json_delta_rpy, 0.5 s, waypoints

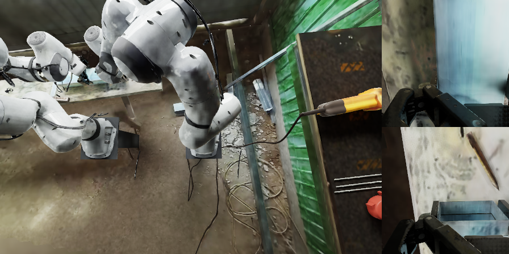R 331 148 21, 0 -1 -100, -100 -10 0, 76. L 309 349 28, 1 0 -100, 100 10 1, 77. Camera -96 -218 946, 12 0 -99, 0 -100 0

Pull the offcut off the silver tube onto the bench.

{"right": {"position": {"x": 3.3, "y": -22.2, "z": 23.8}, "rotation": {"roll": 0.3, "pitch": 0.0, "yaw": 0.7}, "grip": 0.41}, "left": {"position": {"x": -0.2, "y": 0.3, "z": 0.0}, "rotation": {"roll": -0.2, "pitch": 0.4, "yaw": 0.3}, "grip": 0.41}}
